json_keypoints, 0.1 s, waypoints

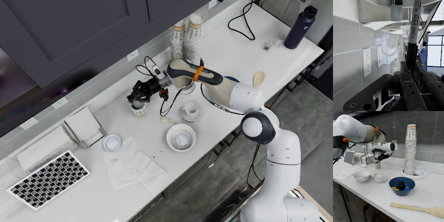R 791 134 209, 25 95 -21, -97 26 1, 15. Camera 202 323 1241, 36 -25 -90, -63 -77 -5
{"arm": {"points": [761.4, 20.5, 234.4, 807.9, 129.5, 208.9, 774.4, 138.4, 209.3]}}

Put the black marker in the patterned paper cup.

{"arm": {"points": [759.8, 8.7, 185.0, 799.4, 118.9, 156.6, 780.1, 124.0, 156.7]}}
